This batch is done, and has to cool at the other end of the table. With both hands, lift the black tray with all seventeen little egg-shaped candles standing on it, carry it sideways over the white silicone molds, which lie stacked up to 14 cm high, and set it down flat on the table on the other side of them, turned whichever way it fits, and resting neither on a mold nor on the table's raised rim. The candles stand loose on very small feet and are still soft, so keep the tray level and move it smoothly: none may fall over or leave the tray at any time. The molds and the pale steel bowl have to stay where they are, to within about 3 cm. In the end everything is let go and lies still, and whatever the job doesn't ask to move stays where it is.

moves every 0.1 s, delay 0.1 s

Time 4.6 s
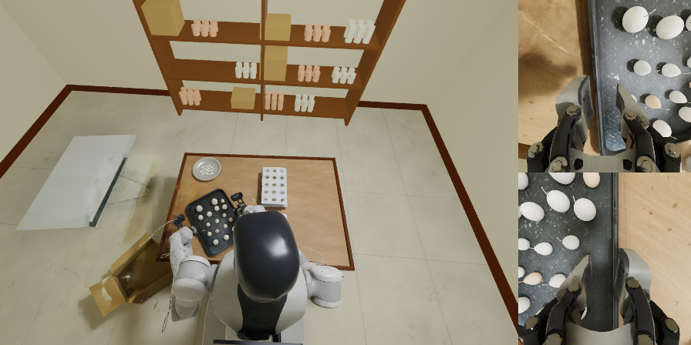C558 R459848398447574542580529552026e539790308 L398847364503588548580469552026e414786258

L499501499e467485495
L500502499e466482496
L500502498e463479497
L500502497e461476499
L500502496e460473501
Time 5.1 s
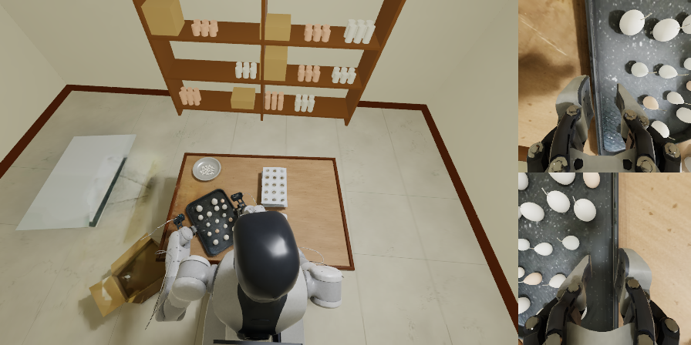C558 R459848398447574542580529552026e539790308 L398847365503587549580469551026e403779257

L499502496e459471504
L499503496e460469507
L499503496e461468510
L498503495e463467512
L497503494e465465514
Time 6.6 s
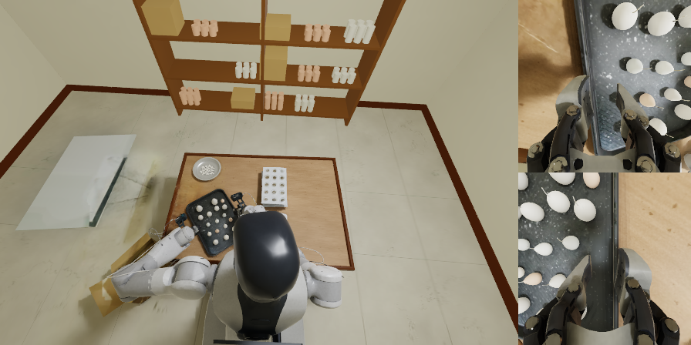C558 R459848398447574542580529552026e539790308 L402847365505588548581469549026e371746278

L486500495499496501500e491461536
L486499496500496501500e493459539
L481499495500495502500e494455543
L477498494500494503500e496451547
L472498492499493503500e497445552
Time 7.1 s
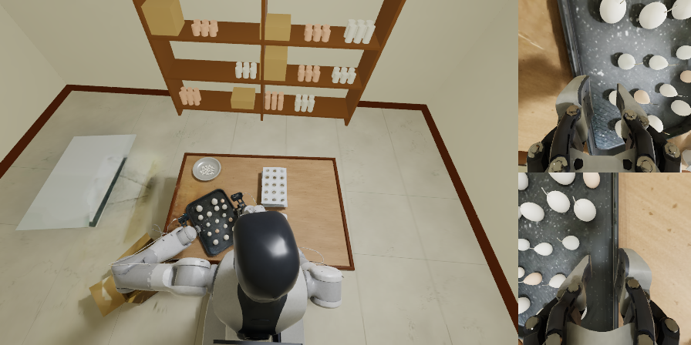C558 R459848398447574542580529552026e539790308 L406848366508587548582467546026e370741285

L468498491499492504500e500439559
L465498491499492504500e504433567
L461497490499491504500e508428575
L458497489499490505500e514424584
L456497489499489505500e520420592
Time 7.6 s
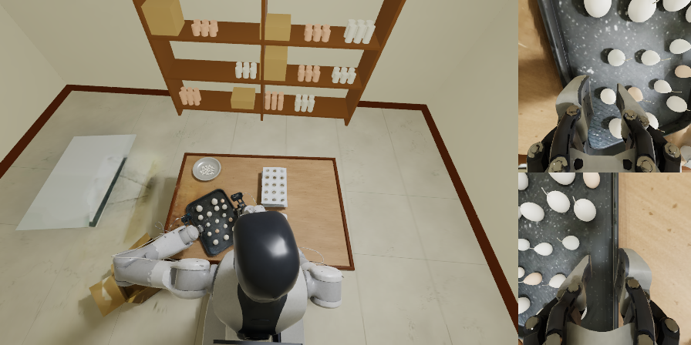C558 R459848398447574542580529552026e539790308 L410848366511587547583466544026e370739290

L453497488500489505500e520422588
L451497488500488505500e519424584
L449497488500488505500e519426580
L448496488500487506500e519428577
L446496488500487506500e519430573
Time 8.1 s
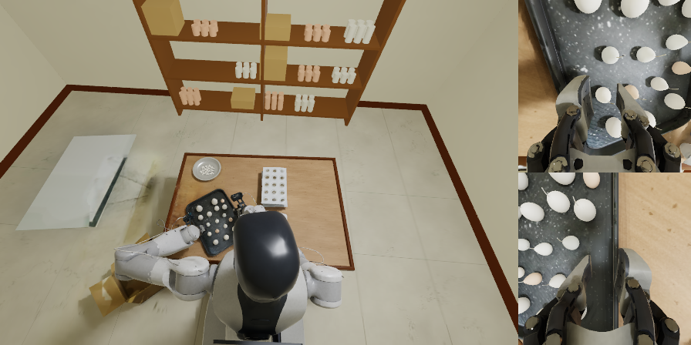C558 R459848398447574542580529552026e539790308 L412848367512587547584466542026e371736295

L445496487500486506500e519433569
L445496487500486506500e518435566
L443496488500486506500e518437562
L441495488500485506500e517439558
L439495488500485507500e517442554
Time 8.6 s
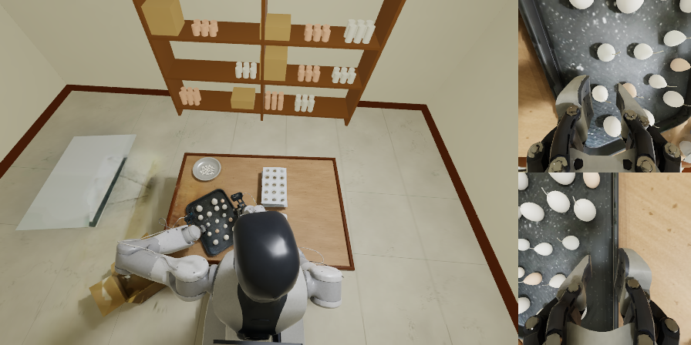C558 R459848398447574542580529552026e539790308 L414849366514587546584465540026e372733300

L436494488500484507500e516444550
L433493489500484508500e515445545
L429492490500483509500e513447540
L425491491501483509500e512449534
L422490492501482510500e510452528
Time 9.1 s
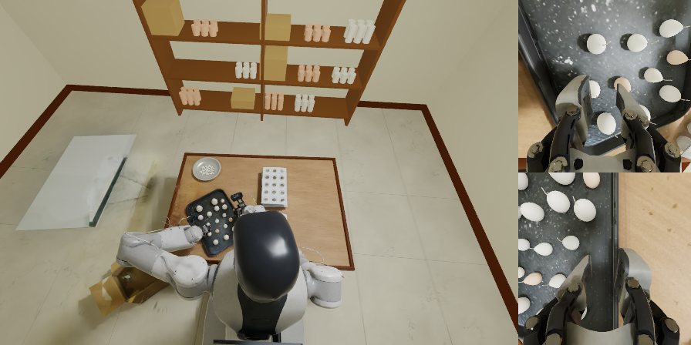C558 R459848398447574542580529552026e539790308 L418850365517588545584463539026e374730306

L420490493501482510500e508455523
L419489493502482511500e506458517
L420489494502482510500e504462512
L423490494502482510500e502466507
L426490494502482509500e501471502
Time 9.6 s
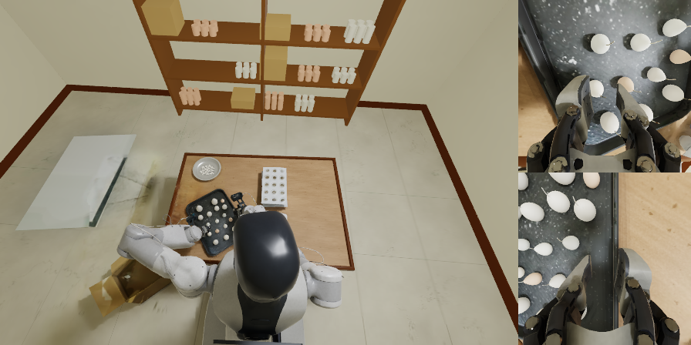C558 R459848398447574542580529552026e539790308 L415849365516588545585465539026e376726312

L432492494502482508500
L438493493502482507500
L447496491501483505500e497487494
L453498490501483503500e498488496
L453498491502484504500
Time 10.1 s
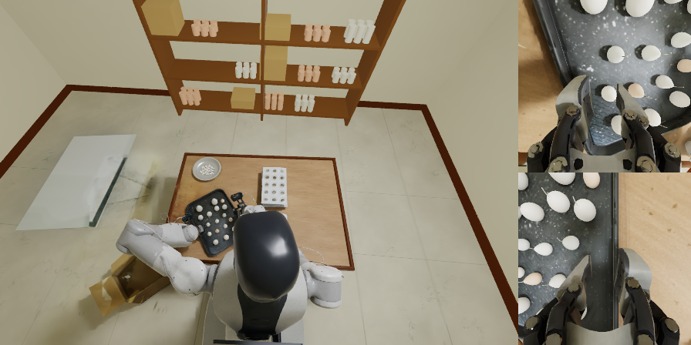C558 R459848398447574542580529552026e539790308 L410848366512588545586468540026e377721314

L452498491501483504500
L453497491501483504500
L465500489500488503500
L477503488499492502500
L486503491499495501500
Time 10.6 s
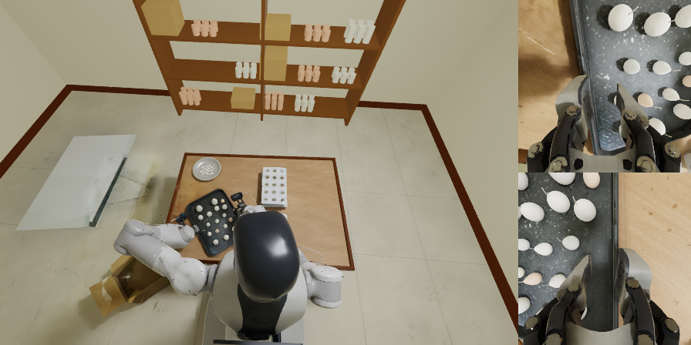C558 R459848398447574542580529552026e539790308 L400847365504588548581469550026e376720313

L492501495
L495501497
L497501498
L498500499
hold
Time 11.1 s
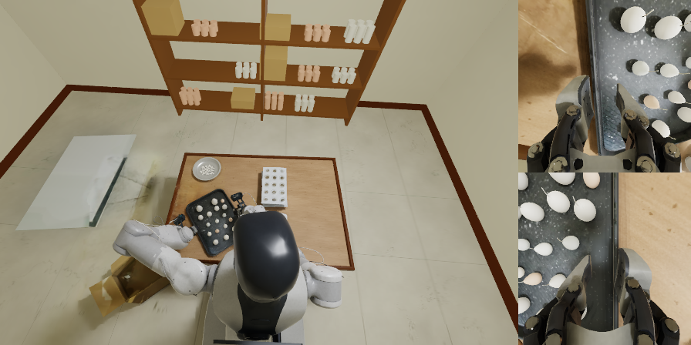C558 R459848398447574542580529552026e539790308 L398847364502588548580470552026e376720312

hold
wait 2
R501504501500498501500 L499506498501500498500
R503509503 L498512498503500496500
R506514503499499501500 L497516497503500496500
R505516502498498501500 L498516498503501496500
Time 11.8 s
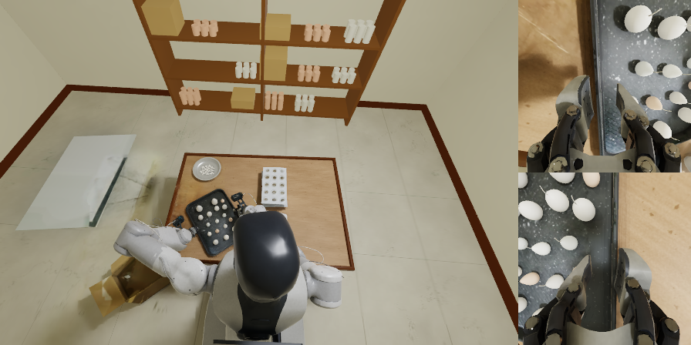C558 R459851399444573540579530554026e539790310 L397851363506586551578464551026e376722313

R503517501498498501500 L500516499503501496500
R502516501498499502500 L500516500503500496500
R499513499499499501494 L502514501502500497495
R498511499500500500495 L503512501500500500495
R497507498500500500493e502497506 L504509502500501500493
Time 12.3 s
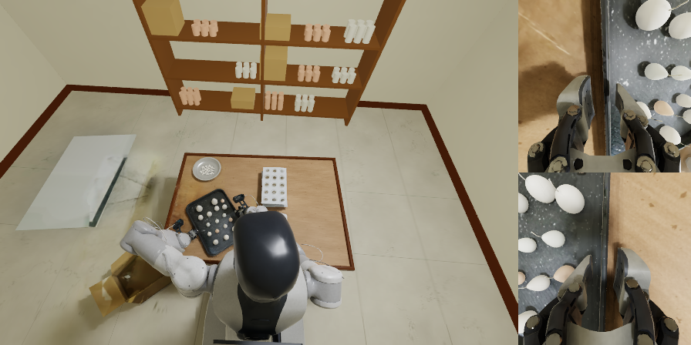C558 R459858399442572538577533555022e539788312 L397858363511584554576458550022e378728316

R498506498500499500495e503497506 L504506503500501500495
R502505500501499499492 L502504501500500500492
R501503499500500499494 L503502501500500500494
R500501500500500500493 L502501501500500500493
R500501499500500500495 L502500501500501500495
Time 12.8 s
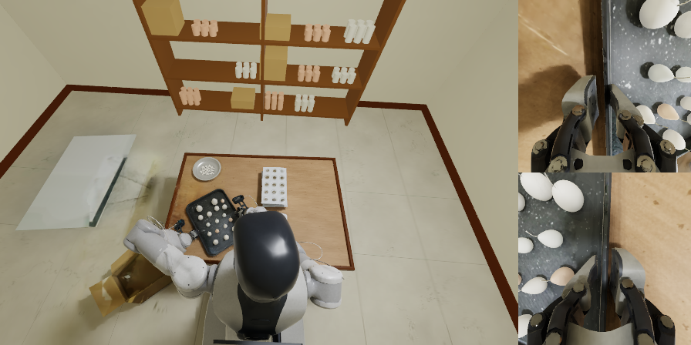C558 R459860398443572538577532555010e539787313 L398860363511584554576458550010e379730317

R500500500500500500490 L501500501500501500490
R500500500500500500492 L501501500500500500492
R500500500500499500494 L500501500500500500494
R499500500500499500494 L500500500500500500494
R499499499500500500494 L500499500500500500494
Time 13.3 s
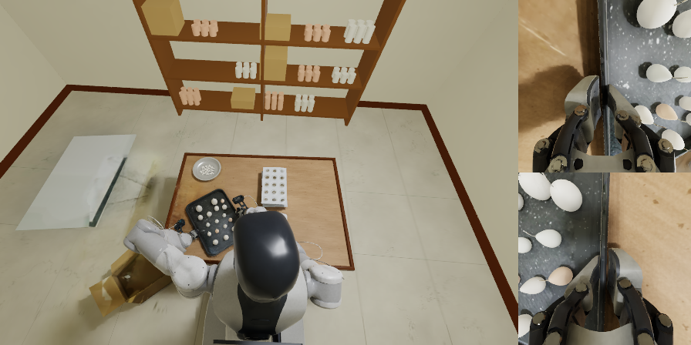C558 R459860398443573538577532555007e539787314 L398860363511584554576458549007e379730317

R500497499e506500503 L500498500
R500495500e507500504 L500496500
R499494501 L500494502
R499492502 L500493503
R500492502 L500492503
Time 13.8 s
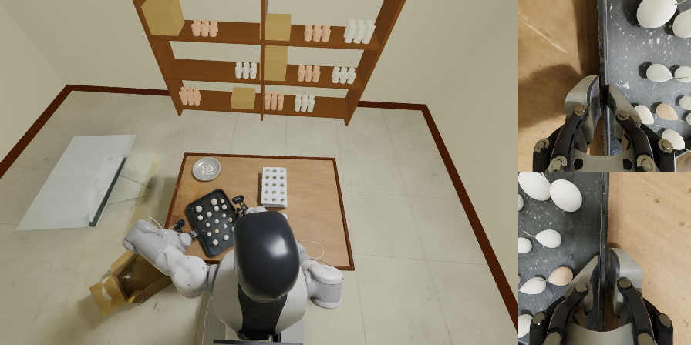C558 R459858398443573538577532555007e541787314 L398858363512584553576458549007e379729317

R499493501 L500493503
R499494501 L500494503
R500496501 L500496502
R500498501 L500498502
L500498502
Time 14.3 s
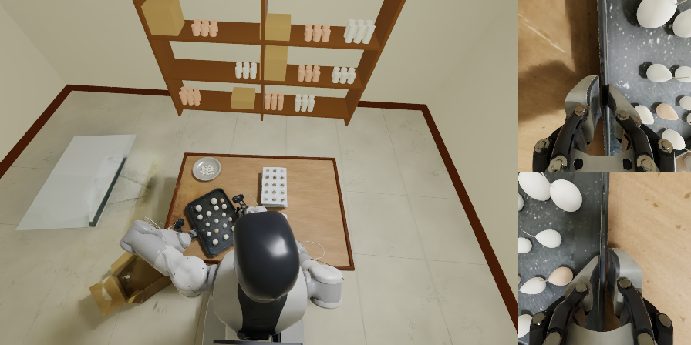C558 R459856398443573538577532555007e542788314 L398857363512584553576458550007e378727315

L500498503
L500499503
L500499502
L500499502
L500499502
L500499502
L500499502
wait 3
R499496500 L500496501
R499493500 L500493501
R501489498 L501489499
R503486497 L503486499
R506485497 L505484499500501500494
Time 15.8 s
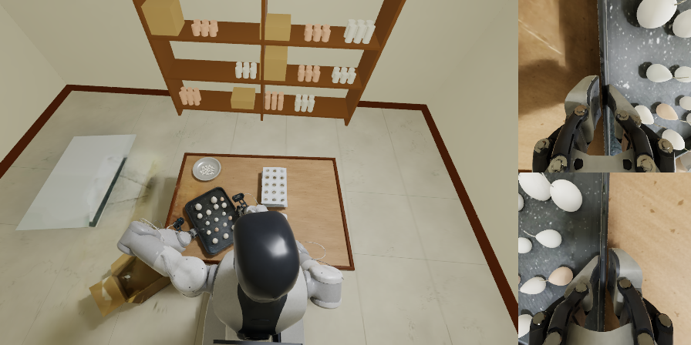C558 R460851399443572538577532555007e544789313 L399852364512583554576458549007e376724313

R508484496499501500494 L506483500
R511485496499502500494 L509484500499502500494
R513486496500502500493 L511485500
R515487496500503500493 L514486500500502500494
R517487495 L515487500500503500494
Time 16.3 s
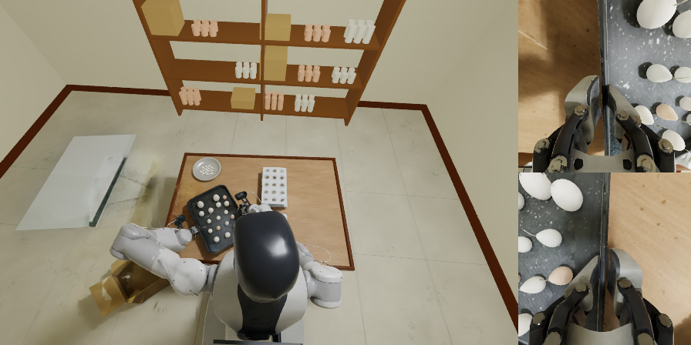C558 R466843397444573540579532552007e550792309 L404844365513583554578458547007e374719309

R520488495500503500494 L517487500500503500494
R521488494500503500493 L519488501499503500494
R523489494499504500493 L521489501499503500494
R525489494499504500493 L522488501500504500494
R528489494500504500493 L525489502500505500494
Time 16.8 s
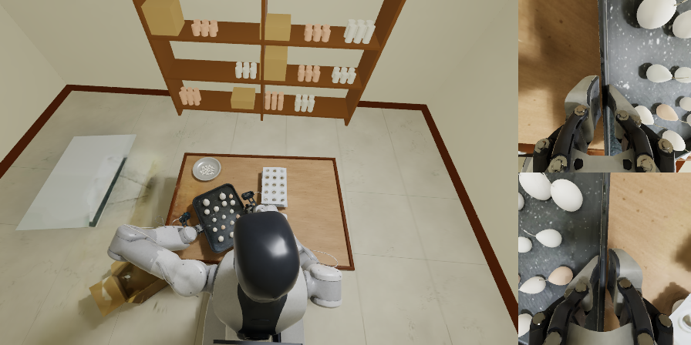C558 R479836394446573543582532547007e559796303 L415837366516583553581458542007e374716309

R530489493500504500493 L526489503500505500494
R532491493500505500494 L528490502499505500494
R534491493500505500493 L530491503499505500494
R535493492500505500493 L532492503500505500494
R535493492500505500493 L532493502500505500494
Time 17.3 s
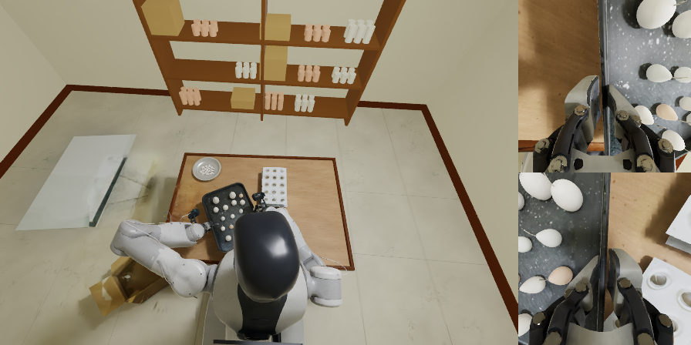C558 R493831391450572547585532542007e569798296 L428832368520583552583458535007e377715313

R535496490499506500493 L532495501499506500494
R535496491499506500493 L532496502500506500494
R536498491499505500493 L533498502500506500494
R536499490499505500493 L533499501499506500494
R536500490500505500493 L533500501499506500494
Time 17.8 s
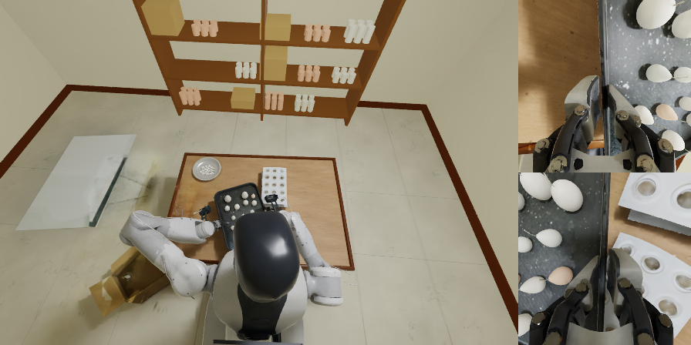C558 R511829387454572551588533533007e579799287 L444830369525583549586458528007e383715323

R536501490500505500493 L533501501500505500494
R536501490500506500493 L533501501500505500494
R535501490499506500493 L533501501500506501494
R535502490499505500493 L533502501499506501494
R536502490500505500493 L534502501499506500494
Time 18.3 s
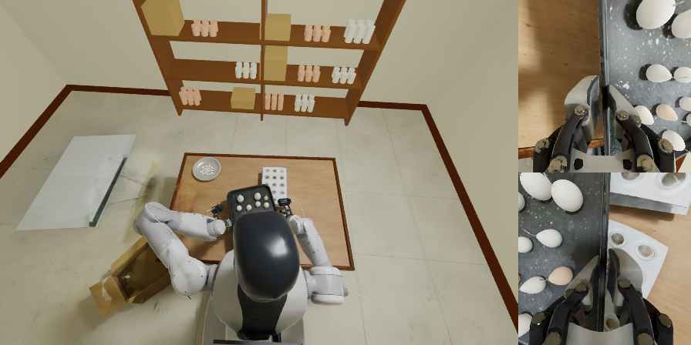C558 R531829381459572556591533524007e588797275 L462830371530584546589458519007e393718333

R536501490500505500493e510496476 L534502501500506500494
R536501490500505499493e508495476 L534502501500505500494
R536502489499506500493 L534502501500505500494
R536502489499506500493 L535501501500506500494
R536501490500505499493 L535501501500506500494
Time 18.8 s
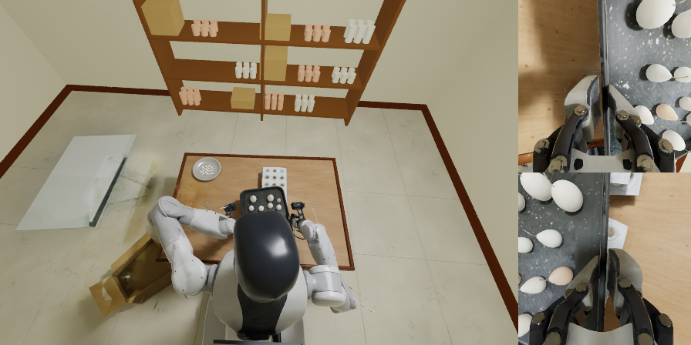C558 R547830377464572559593533517007e593794265 L478830372534583544590458512007e403720340

R536501490500505499493 L535501502500506500494
R536502489499505500493 L536501501499506501494
R536502490499505500493 L536501501499505501494
R536501490500505499493 L536501502500505500494
R536501490500505499493 L536501501500506500494
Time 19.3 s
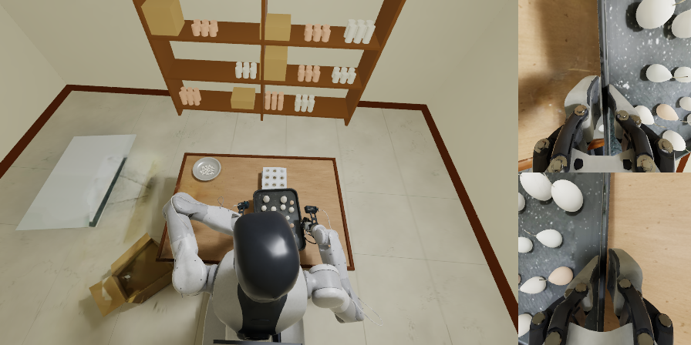C558 R565830372469572562594533509007e597789255 L495830373537583541591458504007e416723346

R536501490500505500493 L537501501500505500494
R537501491500505500493 L537500501500505500494
R536501491499505500493 L537500501499505500494
R536501491499505500493 L537500501499505500494
R537500491499504499493 L538500500500505500494
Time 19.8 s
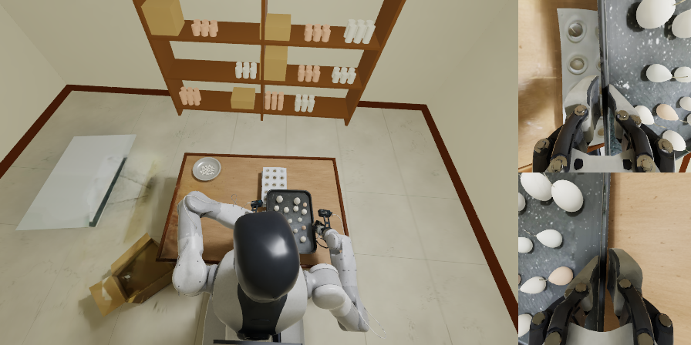C558 R583829367474572564594533501007e599786248 L514830374540584537591458496007e429726349

R537500491499504499493 L538500499500504500494
R536501491499504500493e498498493 L537500498500504500494
R536501491499503500493e498499495 L537500498500504500494
R537501492500503500493 L538500498499503500494
R537502493 L538501497
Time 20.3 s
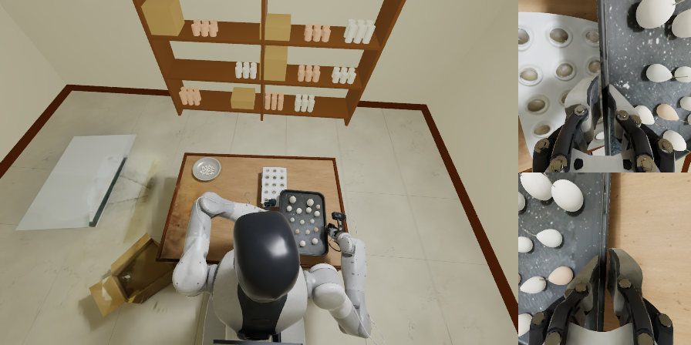C558 R601829363478572566594533496007e599784245 L532829375542584535590458491007e444729349

R536505494499502500493 L536504496500502500494
R535507494 L535506496
R531512494 L532511495
R528515496 L529514494
R523519498 L523518494500499500494
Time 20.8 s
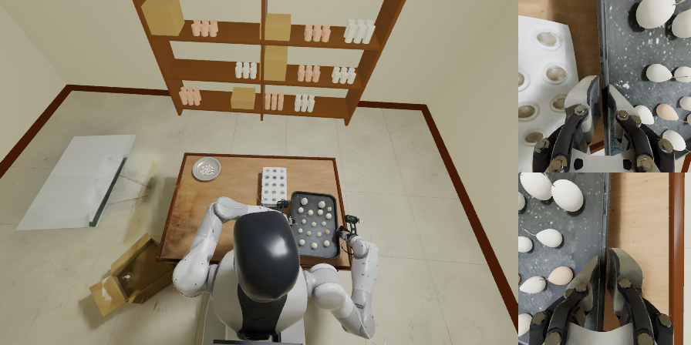C558 R618833361479572566594532494007e602782246 L549833373543584535590458490007e458735346

R520521499499499500493 L520521493
R517523499499498500493 L516524492499498500494e515528487
R515524500499498500494 L514525492e513529486
R512525500499498500493 L511526491499498500494
R511525501500498500493 L510526492499498500494
